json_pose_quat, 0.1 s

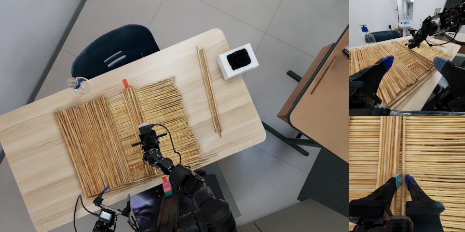R 357 -18 20, 62 -2 -78, -6 -100 -2, 7. L 151 188 135, 72 -70 3, -70 -72 3, 91. Camera 314 -139 1356, 4 -2 -100, -39 -92 0
{"right": {"position": [0.357, -0.018, 0.020], "rotation": [0.001, 0.944, -0.033, 0.329], "gripper": 0.007}, "left": {"position": [0.151, 0.188, 0.135], "rotation": [0.279, 0.648, -0.253, 0.662], "gripper": 0.091}}

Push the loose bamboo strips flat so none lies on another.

{"right": {"position": [0.357, -0.015, 0.021], "rotation": [-0.006, 0.943, -0.035, 0.332], "gripper": 0.001}}
